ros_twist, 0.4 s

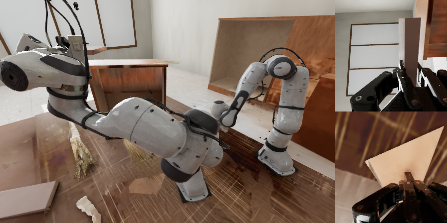R 252 18 15, -5 4 -100, -77 63 7, 0. L 216 799 722, 99 -12 0, 0 0 -100, 21. Camera -522 578 823, 83 -21 -51, -25 -97 0

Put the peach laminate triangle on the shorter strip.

right_twist: {linear: {x: 0.024, y: -0.038, z: 0.000}, angular: {x: 0.00, y: 0.00, z: 0.00}}
right_gripper: {position: 0.000}
left_twist: {linear: {x: 0.000, y: 0.000, z: 0.000}, angular: {x: 0.00, y: 0.00, z: 0.00}}
left_gripper: {position: 0.000}
